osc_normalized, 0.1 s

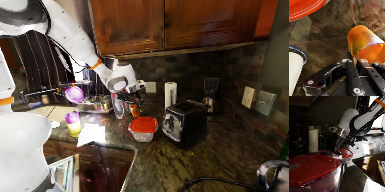R 541 216 129, 33 26 -91, -50 86 7, 7. Camera 222 -421 426, 48 83 -29, 85 -52 -7

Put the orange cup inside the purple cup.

[-0.086, -0.031, 0.056, 0.003, -0.003, 0.001, 1.00]
